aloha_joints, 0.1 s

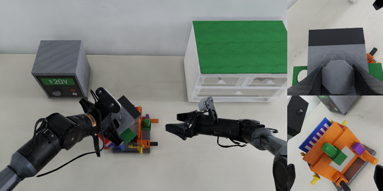R joints 0 101 -42 91 64 -101, 318 -99 159, 27 89 -36, 64 -45 -62, 99. L joints -35 75 -58 -4 38 19, 293 92 245, 52 -38 -77, -72 -68 -14, 36. Camera 4 4 865, 51 0 -86, 1 -100 0
[-0.606, 1.312, -1.015, -0.065, 0.664, 0.327, 0.36, 0.003, 1.768, -0.729, 1.596, 1.113, -1.760, 0.99]

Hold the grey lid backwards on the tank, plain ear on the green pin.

[-0.584, 1.293, -0.976, -0.128, 0.655, 0.452, 0.00, 0.031, 1.740, -0.746, 1.567, 1.084, -1.752, 1.00]
